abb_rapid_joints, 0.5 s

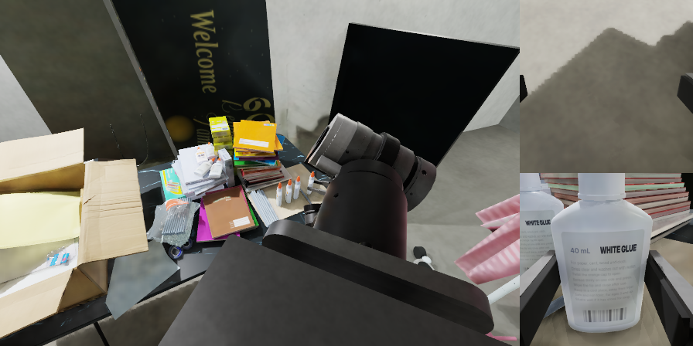R joints 109 -69 57 -69 31 131 -126, 202 -807 43, 100 0 -7, 0 -100 0, 40. L joints -96 -99 81 -44 27 0 -15, 648 409 -288, 75 -1 -66, 0 -100 2, 82. Torso joints 547. Base. Head -66 41. Camera 97 -70 741, 31 -68 -66, -91 -42 0
T_ROB_R: MoveAbsJ [109.1,-68.8,57.0,-68.6,30.8,130.9,-126.3], vmax, fine, tool0;
T_ROB_R: g_MoveTo 40.1;
T_ROB_L: MoveAbsJ [-96.2,-99.3,80.8,-43.5,27.2,0.1,-14.9], vmax, fine, tool0;
T_ROB_L: g_MoveTo 82.0;
Set_torso [546.6];
Set_base [0.0,0.0,0.0];
Set_head [-65.7,41.2];

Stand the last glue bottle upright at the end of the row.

T_ROB_R: MoveAbsJ [108.7,-68.7,57.1,-69.2,30.7,131.5,-126.1], vmax, fine, tool0;
T_ROB_R: g_MoveTo 55.9;
Set_head [-65.7,41.3];
